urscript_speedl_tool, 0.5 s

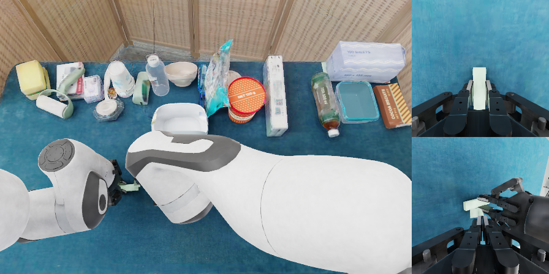R -167 739 161, -67 74 3, -74 -67 -7, 2. L -246 813 156, 8 100 1, -10 0 100, 16. Camera 835, 1 93 36, 100 -1 0

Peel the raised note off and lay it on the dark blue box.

speedl(in_tool([0.001, -0.001, 0.000, 0.00, 0.00, 0.00]), a=5) # right
rq_move(254) # right
speedl(in_tool([0.000, 0.000, -0.005, 0.00, 0.00, 0.01]), a=5) # left
rq_move(254) # left
